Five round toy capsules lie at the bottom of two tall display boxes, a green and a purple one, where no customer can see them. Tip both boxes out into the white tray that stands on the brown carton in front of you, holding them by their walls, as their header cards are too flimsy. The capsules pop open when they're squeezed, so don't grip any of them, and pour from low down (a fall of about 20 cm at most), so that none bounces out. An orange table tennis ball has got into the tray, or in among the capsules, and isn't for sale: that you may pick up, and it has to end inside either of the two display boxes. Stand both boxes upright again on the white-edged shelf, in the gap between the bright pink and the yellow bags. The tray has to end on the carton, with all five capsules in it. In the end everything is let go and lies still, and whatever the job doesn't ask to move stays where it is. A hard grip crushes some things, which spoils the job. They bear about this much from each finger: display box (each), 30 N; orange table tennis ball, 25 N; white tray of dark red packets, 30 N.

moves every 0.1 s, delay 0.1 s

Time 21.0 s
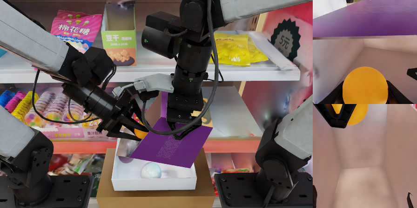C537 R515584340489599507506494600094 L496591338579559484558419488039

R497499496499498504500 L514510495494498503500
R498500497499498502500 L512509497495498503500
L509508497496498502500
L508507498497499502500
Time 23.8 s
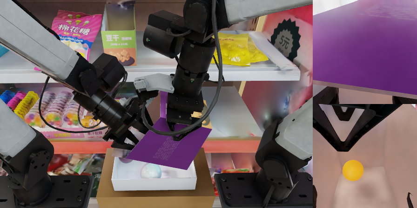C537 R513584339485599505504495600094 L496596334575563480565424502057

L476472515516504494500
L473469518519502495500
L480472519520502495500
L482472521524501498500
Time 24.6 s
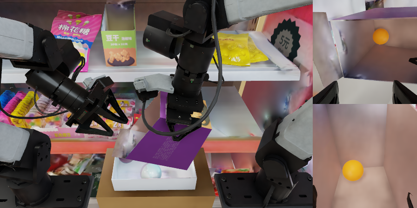C537 R513584339485599505505495600094 L479584337573568499568427490057

R498479508509513510500 L479470518524492510500
R498474510511517513500 L480470518523491510540
R499473511512519514500 L481469518523491510540
R500472512512520514500 L482471517521490509520
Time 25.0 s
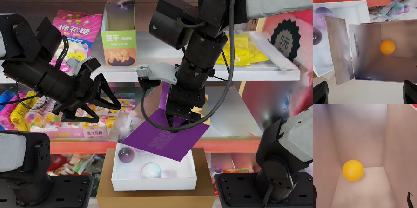C537 R512578341475596516516487598094 L473576341565572522576438479087

R501472513512521514500 L482471517520489509500
R502472514512521515500 L483472519520488509500
R503472515512522515500 L485472521521488509500
R505472516511522515500 L487473522521488508500
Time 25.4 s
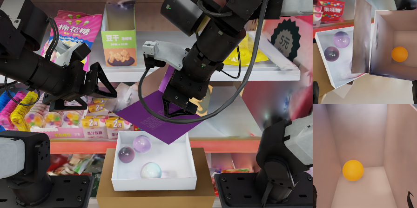C537 R512569344465587534535479591094 L469571345556572542583450475097

R505472518511522516500 L487474522520488508500
R506472520512521516500 L488477523519487508500
R507472520512521516500 L488480524519487508500
R508473522512521515500 L489483526518486507500
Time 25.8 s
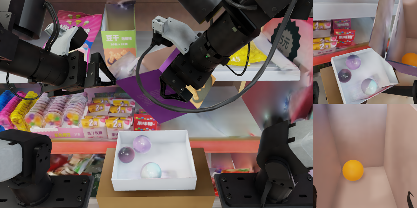C537 R512560349459576551555476580094 L467564352547564561588462471097

R509474524512521516500 L489490527516485507500
R510476529513521516500 L491495527515485508500
R511478531513521515500 L491496528515485508500
R513482537513521514500 L492498528515484509500
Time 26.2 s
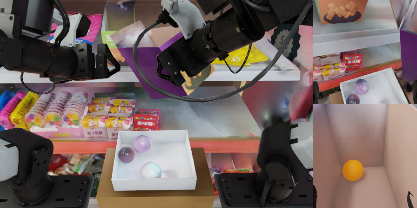C537 R511552357456560567571478566094 L469559361539551576592473471097

R515485543512522513500 L492500528514483509500
R516491546511521511500 L493501525513483509500
R515496545510519510500 L492500523512483509500
R513503536507515507500 L491500518510486508500
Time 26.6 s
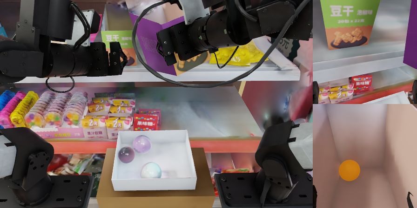C537 R513546371463541583587484547094 L471558369528539588596483477097

R514507535505513505500 L492500515510487507500
R513507538506513506500 L494499514510488508500
R513506542507513507500 L497499513510488509500
R514512540506512505500 L496500513509488509500
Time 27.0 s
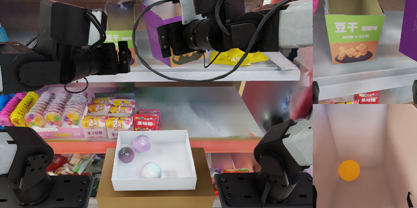C537 R514547384472531591594489532094 L472557375518529594598487485097

R515515540505511505500 L495500512509488509500
R515515540505511505500 L495499511509489509500
R511511527503507503500 L494500507506491509500
R510513524503506503500 L494503510506492509500
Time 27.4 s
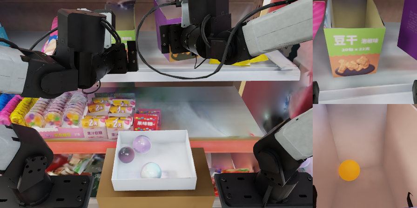C537 R518552398483522596598493519094 L474556379509519598599492492098

R510510525505506504500 L495502513507493507500
R511513527504506504500 L496505514506494507500
R510515522501505502500 L495507511504495508500
R508513516501503502500 L494506510503495507500
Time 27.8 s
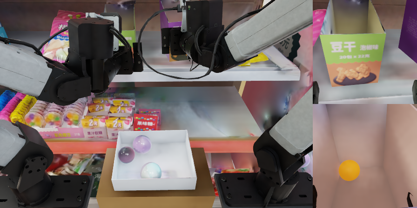C537 R520555406489517598599496512094 L476557383505512599600495495098

R506509512502502502500 L492503510503496506500
R505509509502502502500 L491504509502496505500
R505510507 L492504508501497505500
R505509507 L494503507501498504500
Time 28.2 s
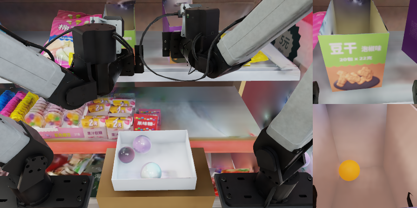C537 R521559410491515599600498510094 L476558385502508600600498498098

R506505506 L495502506501498503500
R504505505 L496502504500499503500
R503506504 L496502503500499503500
R503507503 L495500502
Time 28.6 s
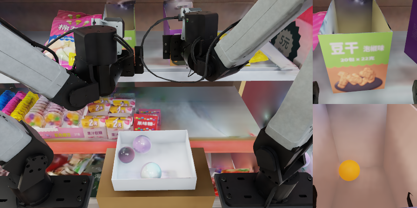C537 R521561411492514599600498509094 L475559387501507600600499499098

R504505502500500501514 L496500502500499503500
R504505502 L496500502
R504504502 L496499502
R503503502 L497499502
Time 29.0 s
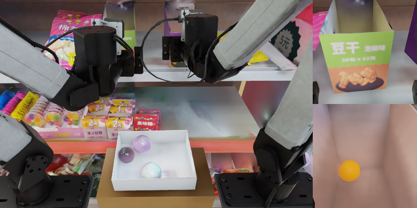C537 R521562412492514599600498509097 L475559387500507600600500500098

R503503502 L499499501
R502502501
R502502500
hold
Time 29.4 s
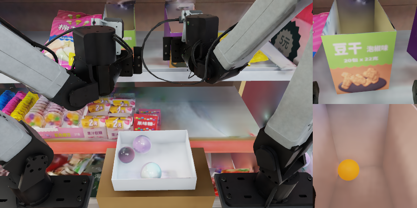C537 R522562412491514599600498509097 L474559387500507600600502500098

hold
hold
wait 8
R500498496
R500497491
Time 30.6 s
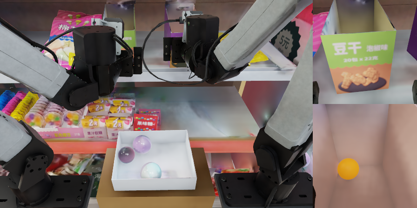C537 R522563412491514599600498509097 L474559387500508600600502500098

R501493478
R501487467
R503486459
R505487458500501501500
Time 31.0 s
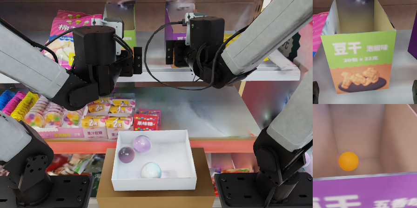C537 R524562405491515598600498510097 L474559387500508600600502500098

R505491469
R512489475496502500500
R520491476491501499500
R525484479489500500500 L497499515
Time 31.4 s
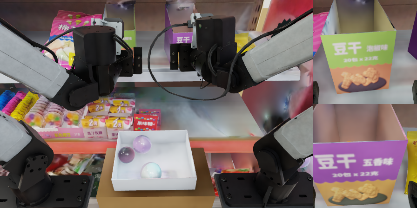C537 R527562393492523597599495510097 L474559387500508600600502500098

R524476485490498503500 L494499530500499499500
R518472493492497504500 L496499536
R516465491491495505500 L503500529
R519466486488494504500 L506500522500503500500
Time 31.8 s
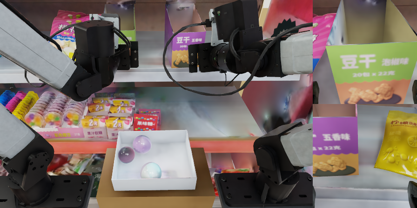C537 R539562387496541591599493508097 L470559396496508600600501504098

R512467489492494504500 L507500514500503500500
R510465487493493504500 L509501509
R513470482489492501500 L510501505
R513470484492492501500 L510501504
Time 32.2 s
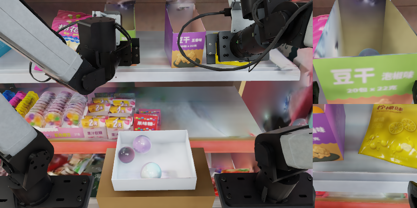C537 R549559381496558581600496507097 L471559400497508600600500503098

R511466483494491501500 L510501503
R512469478491491500500 L509500502
R511471480492491499500 L509500502
R508469484495491499500 L508500501
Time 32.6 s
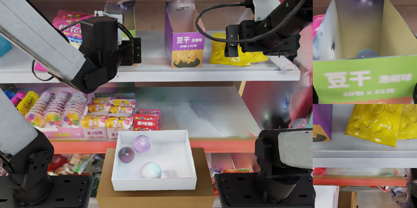C537 R557553372496570571600499507097 L472559401498509600600500502098

R506476486494491499500 L506501501
R505480488495491499500 L506502501
R504480491498491499500 L506502501
R502482493499492499500 L506501501
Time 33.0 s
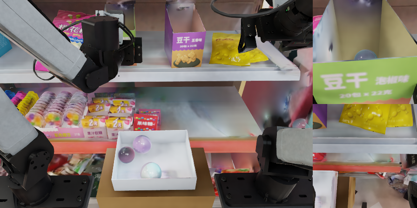C537 R562549366495578562600500509097 L473559401498508600600500502098

R499483496501492499500 L504500501
R498485497501493499500 L502500504
R498486497500494499500 L501500506
R499486496500495498500 L500501508
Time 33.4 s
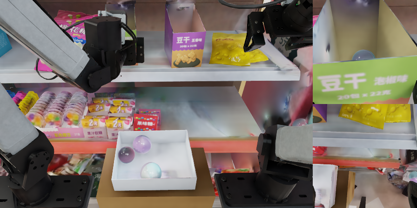C537 R564548364493580559599501511097 L474559402498508600600500502098

R500486496500495498500 L499500509
R501486496500495499500 L499500510
R500486498502495499500 L498500508
R498488500503495499500 L498501505
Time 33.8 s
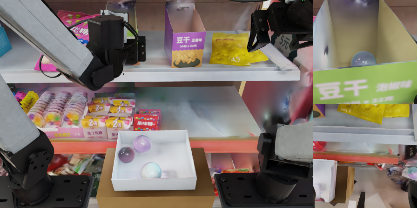C537 R565547363493582556599500512097 L475559404498508600600500502098

R496488500503495499500 L498501503
R496489500503496499500 L498500502
R496489500503496499500 L498501502
R496489500503497499500 L498501502
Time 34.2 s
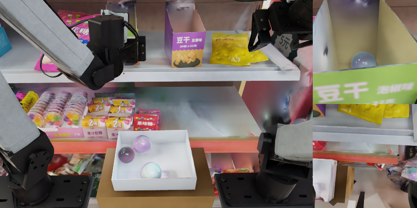C537 R565547363493582556599500513097 L475559405498508600600500502098

R497491500502497499500 L498500502
R497494500
R498497500
hold
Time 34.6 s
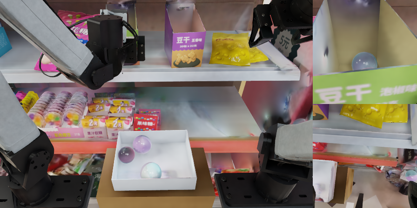C537 R565544363492581558599499515097 L474559405499508600600500501098

hold
hold
L497501508499495500500
L494502516499490500500
L492503522499487501500
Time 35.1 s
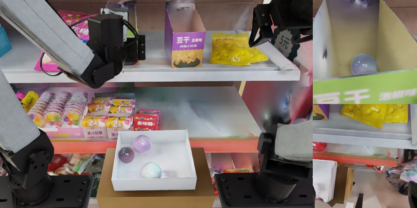C537 R565544363492581558599499515097 L475559407498508600600500502098

L489504522499486500500
L489504514499490500500
L491503506499493500500
L493503501499495500495
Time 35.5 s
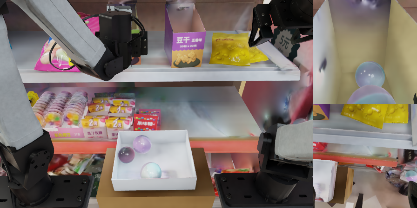C537 R565544363492581558599499515097 L474559413489508599599501511098

L494503500499496500495
L494504500499496500490
L494504499499496500491
L495504499499496500495
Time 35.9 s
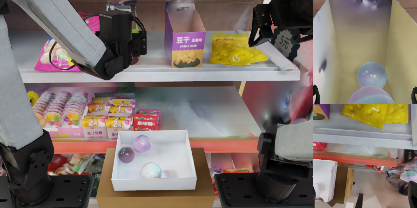C537 R564544363492581558599499515097 L474559414488508599599501512094

L496504499499497500495
L497499498499498500495
L499494497499499500505
L501485487497501499500
